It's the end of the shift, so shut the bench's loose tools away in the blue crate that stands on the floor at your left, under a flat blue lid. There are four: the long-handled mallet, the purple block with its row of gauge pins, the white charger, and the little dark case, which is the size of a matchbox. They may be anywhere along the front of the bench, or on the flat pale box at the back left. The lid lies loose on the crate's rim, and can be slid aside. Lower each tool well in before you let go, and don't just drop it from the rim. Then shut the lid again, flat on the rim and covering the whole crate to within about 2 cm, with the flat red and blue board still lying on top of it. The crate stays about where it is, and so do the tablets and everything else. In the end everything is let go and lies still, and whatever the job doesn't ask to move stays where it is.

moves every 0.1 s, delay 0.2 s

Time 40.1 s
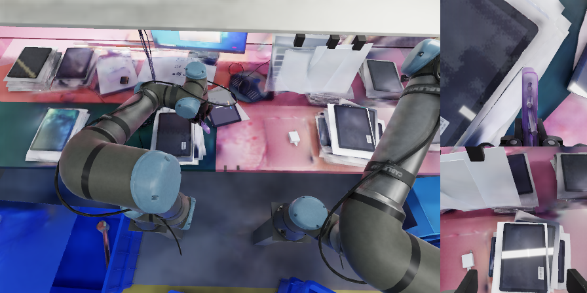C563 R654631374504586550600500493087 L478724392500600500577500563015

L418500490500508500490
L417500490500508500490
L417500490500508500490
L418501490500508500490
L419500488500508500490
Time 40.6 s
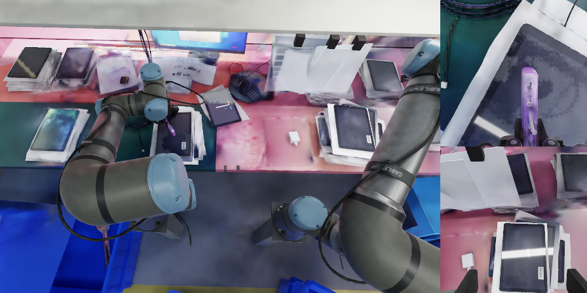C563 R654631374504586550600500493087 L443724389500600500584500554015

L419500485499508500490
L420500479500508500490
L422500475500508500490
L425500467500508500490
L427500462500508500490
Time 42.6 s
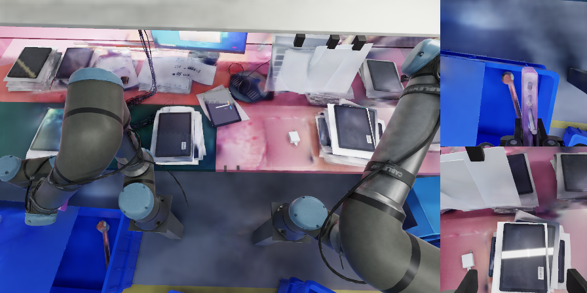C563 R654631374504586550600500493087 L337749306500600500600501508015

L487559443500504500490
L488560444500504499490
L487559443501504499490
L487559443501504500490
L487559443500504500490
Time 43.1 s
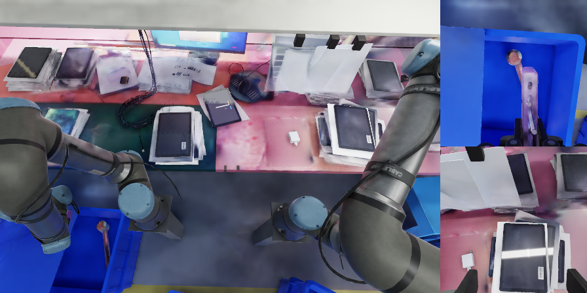C563 R654631374504586550600500493087 L330776280500600499600500501015

L488553449500504500490
L489548454500504500490
L493532469
L497521482
L499507494
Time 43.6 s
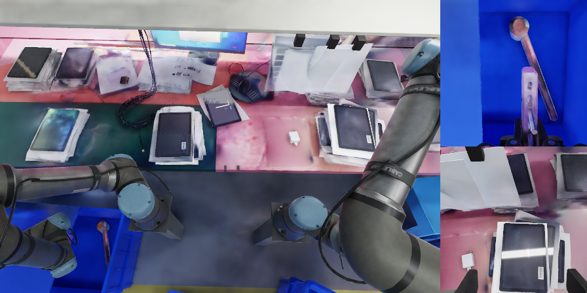C563 R654631374504586550600500493087 L323800257499600500600501495015

L500504497
hold
hold
L500509499
L500517499
L501540500
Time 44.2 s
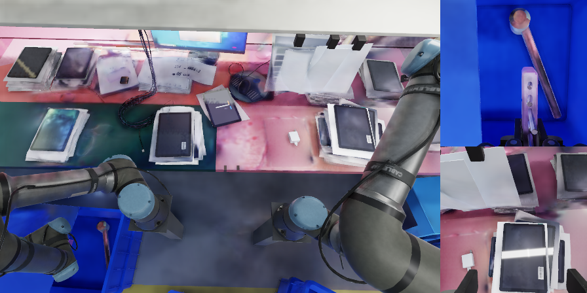C563 R654631374504586550600500493087 L323804254499600500600501494015

L501557500
L501572501
L501573500
L502575501501500499490
L502575501
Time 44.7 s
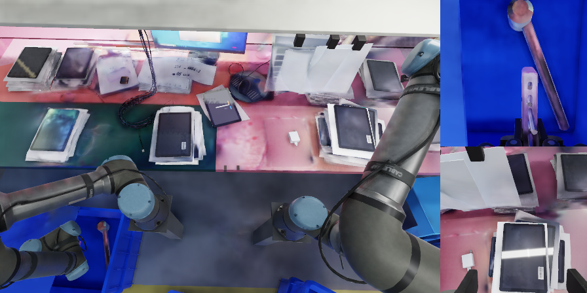C563 R654631374504586550600500493087 L322822254499600500600501494015

L501575501
L501575501
L502573501
L502571501
L502557501
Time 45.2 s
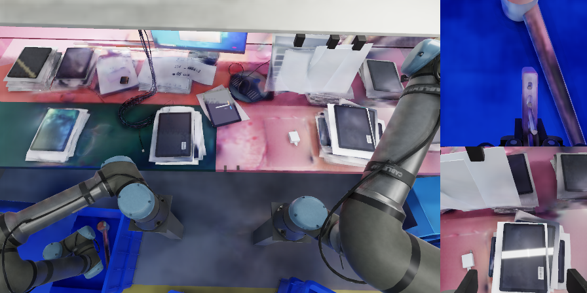C563 R654631374504586550600500493087 L323860254500600500600500494015

L501545501
L501532501
L501528501
L502516501500501499520
L502507501500501499520
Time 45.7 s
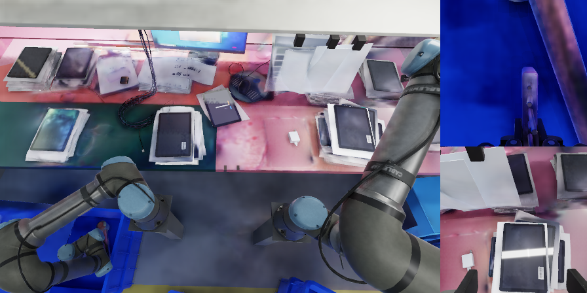C563 R654631374504586550600500493087 L323881254500600500600500494015

L501501501500500499520
L500500500500500500510
hold
hold
hold
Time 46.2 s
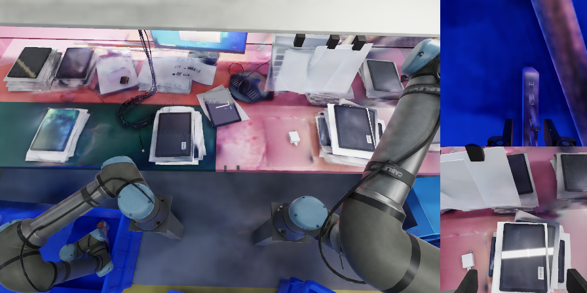C563 R654631374504586550600500493087 L323885254501600500600499494034

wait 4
L500489500
L500477500
L499458499
L498448498
L498433498
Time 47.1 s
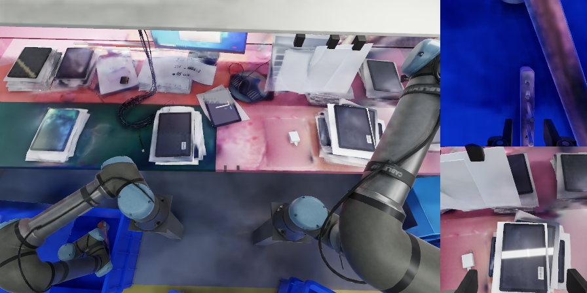C563 R654631374504586550600500493087 L324880255501600500600499494034

L499427499
L499422499
L499422499
L498422499
L498422499
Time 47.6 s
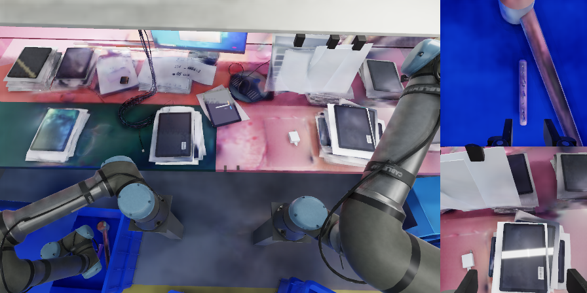C563 R654631374504586550600500493087 L323849254501600500600499494034

L498422499
L499422500
L499433500
L499444500
L499465500
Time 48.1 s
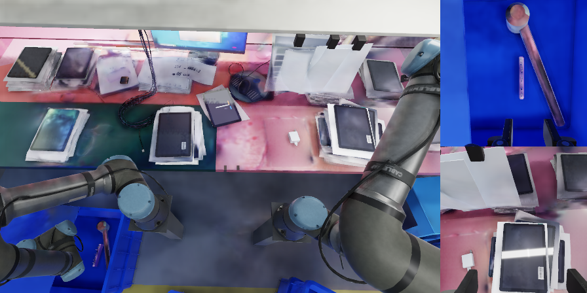C563 R654631374504586550600500493087 L323813254501600500600499494034

L499478500
L500493501
L500496501
hold
hold
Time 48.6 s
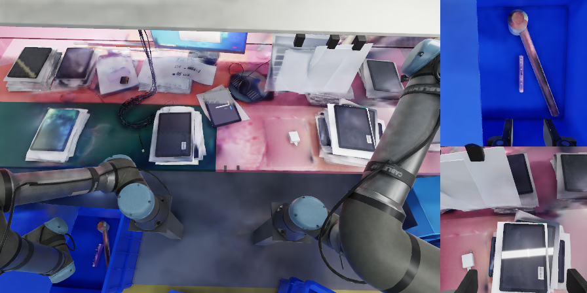C563 R654631374504586550600500493087 L323800254501600500600499494034

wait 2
L501492508
L503484516
L508465535500499500509
L512453548500499500509
L514440560500499501515
L515438563500499501507
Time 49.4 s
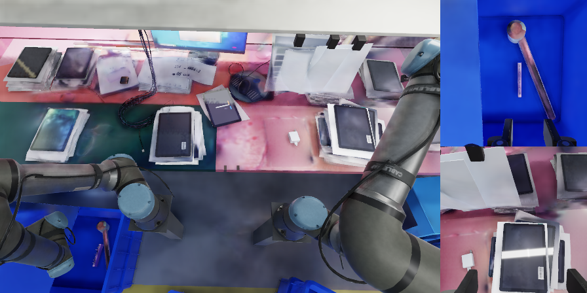C563 R654631374504586550600500493087 L325792262501600501600499494039

L515436565500499500514
L515437565500499500508
L515436565499499500514
L515436565500499501507
L515438567500499500513
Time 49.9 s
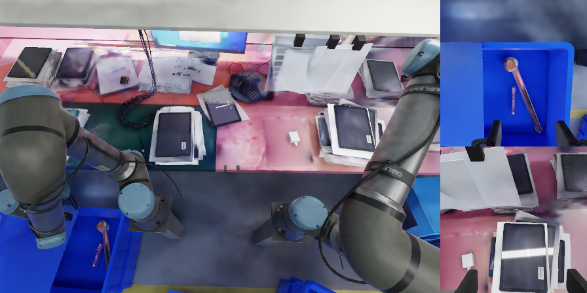C563 R654631374504586550600500493087 L332766288501600501600499496057

L515439567500499501507
L516444572500499500510
L517447573500499501500
L522459577500498500500
L527466580
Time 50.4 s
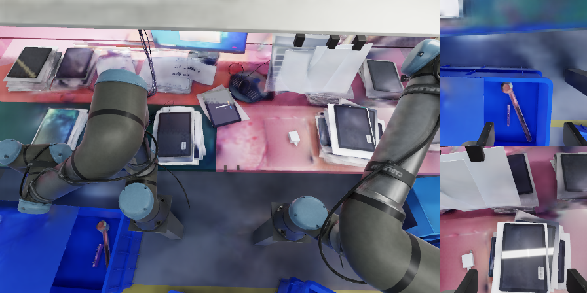C563 R654631374504586550600500493087 L342736323500600500600500498073

L542479577
L552485573500499500500
L563494566500498500500
L566497563
L572499556500498500500
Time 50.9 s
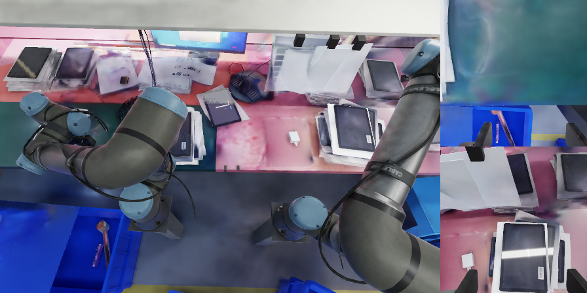C563 R654631374504586550600500493087 L361724357500600500600500500075

L575499553
L579499545500498500500
L583500539500498500500
L587500529
L590500522500498500500
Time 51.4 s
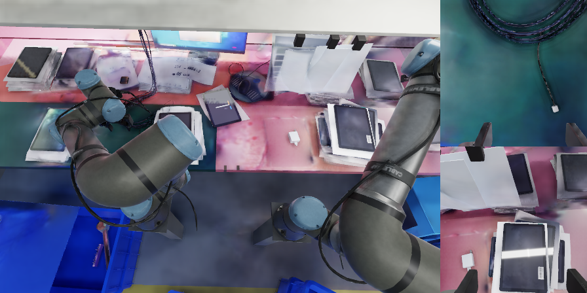C563 R654631374504586550600500493087 L396723381500600500600500503075

L591500514
L592500510500498500500
L592500508
L592500508500498500500
L592500507500498500500
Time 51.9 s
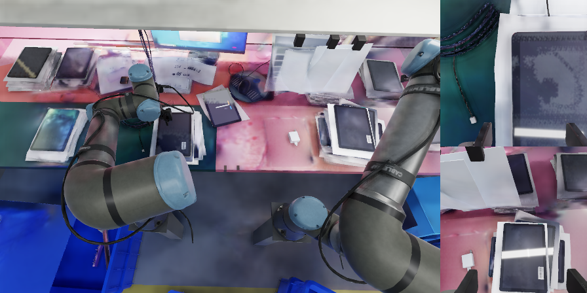C563 R654631374504586550600500493087 L438723388500600500600500506075

L592500507
L593500507500498500500
L593501507
L593501507500498500500
L593501507500498500500
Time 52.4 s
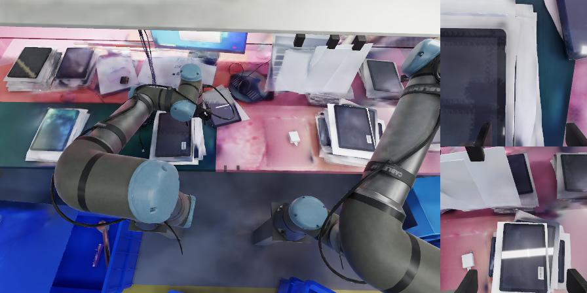C563 R654631374504586550600500493087 L481723389500600500600500509075

L593500507
L593501506500498500500
L593501506
L593501506499498500500
L593501506499498500500
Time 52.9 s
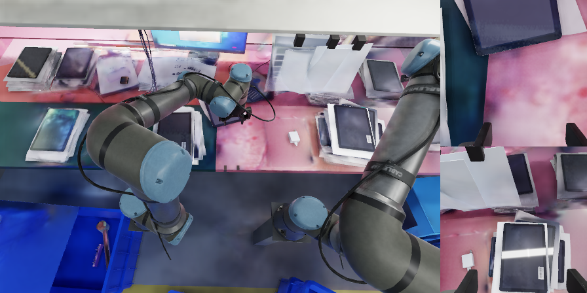C563 R654631374504586550600500493087 L523723391500600501599500512075

L592502506
L592505506500498500500
L592507506
L589519505
L586529505500499500500
